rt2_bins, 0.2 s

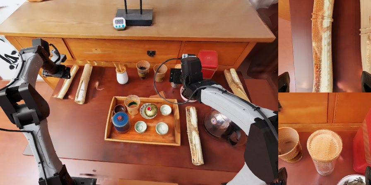R 510 -168 154, 84 -2 -54, -1 -100 1, 89. L 518 490 90, 34 11 -94, -4 -99 -13, 85. Camera 13 -1 698, 56 6 -83, 6 -100 -3

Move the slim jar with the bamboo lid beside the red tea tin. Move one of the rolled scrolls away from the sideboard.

0 136 129 111 129 127 128 24 134 134 111 128 128 128 35
